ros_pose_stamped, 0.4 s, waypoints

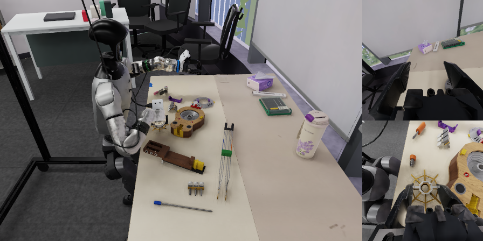R 170 7 47, -5 70 -71, 99 10 2, 48. L 373 334 177, 97 20 -14, 16 -94 -29, 69. Camera 257 -963 768, 1 81 -59, 100 -2 0
right_pose: {position: {x: 0.1700, y: 0.0067, z: 0.0468}, orientation: {x: -0.618, y: -0.688, z: -0.263, w: 0.276}}
right_gripper: {position: 0.0479}
left_pose: {position: {x: 0.3728, y: 0.3343, z: 0.1768}, orientation: {x: -0.755, y: 0.034, z: -0.634, w: 0.164}}
left_gripper: {position: 0.0690}

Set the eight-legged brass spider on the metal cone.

right_pose: {position: {x: 0.2081, y: 0.0234, z: 0.0856}, orientation: {x: -0.676, y: -0.628, z: -0.282, w: 0.262}}
right_gripper: {position: 0.0328}
left_pose: {position: {x: 0.3729, y: 0.3340, z: 0.1770}, orientation: {x: -0.754, y: 0.034, z: -0.635, w: 0.162}}
left_gripper: {position: 0.0682}
